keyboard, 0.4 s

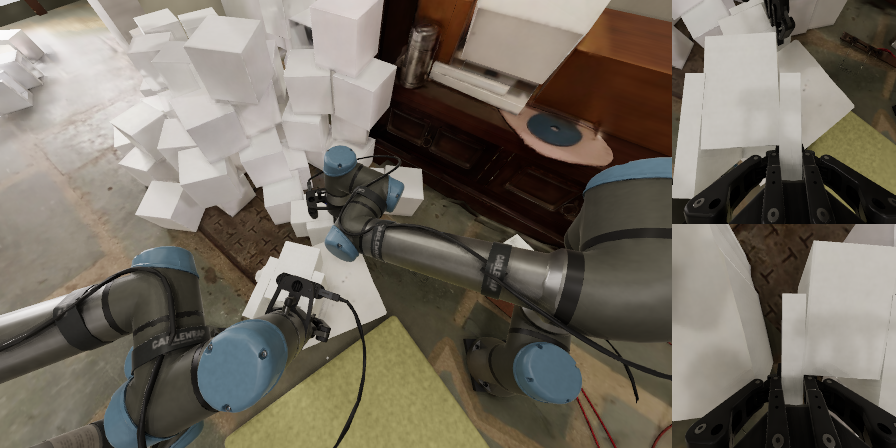R -9 694 365, -5 100 -1, -16 0 99, 25. L -80 562 58, 8 96 26, 95 0 -30, 25. Camera 829, -2 88 47, 100 2 0

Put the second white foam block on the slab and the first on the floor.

R> d1 r87 s7 x25 L> a69 r10 w57 i1 e11 l1 x25
